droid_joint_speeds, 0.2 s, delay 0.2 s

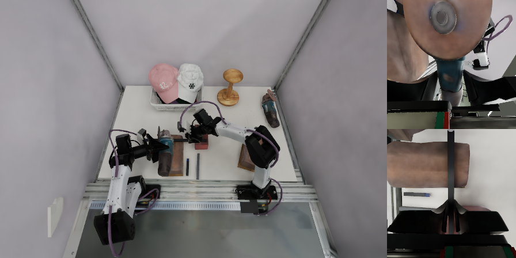R joints 43 107 73 -22 -33 -38, 268 53 83, -3 72 -70, 100 4 0, 14. L joints 10 39 26 -33 67 -51, 159 166 189, 43 -86 -27, 20 -21 96, 64. Camera -178 15 964, 51 2 -86, 1 -100 -1

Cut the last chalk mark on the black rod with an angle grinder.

[0.00, 0.00, 0.00, 0.00, 0.00, 0.00, 1.00, 0.01, 0.06, 0.02, -0.02, 0.02, 0.04, 0.73]
